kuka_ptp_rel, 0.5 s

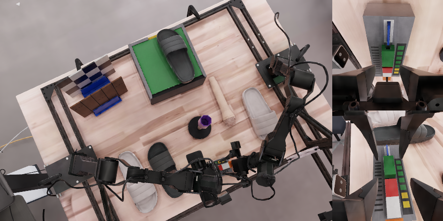R joints 47 118 77 -14 45 46, -266 -47 100, 18 78 -59, 97 -23 0, 44. L joints -34 123 94 -36 -12 -24, -256 20 88, -6 -47 -88, 99 -13 0, 40. Camera -164 170 1386, 16 -9 -98, -45 -89 1

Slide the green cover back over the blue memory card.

R: GRIP(43.8)
L: PTP_REL {A1 0.16, A2 2.53, A3 -2.01, A4 4.42, A5 0.29, A6 0.86}
L: GRIP(37.1)
